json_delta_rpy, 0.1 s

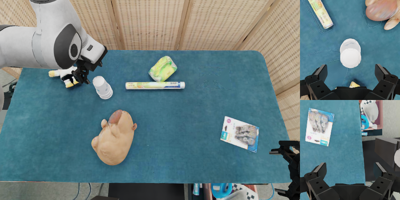R 311 -328 305, 1 0 -100, -100 0 -1, 85. L 612 283 200, 0 0 -100, -94 34 1, 85. Camera 295 13 768, 37 4 -93, 11 -99 0

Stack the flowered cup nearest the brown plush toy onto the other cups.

{}
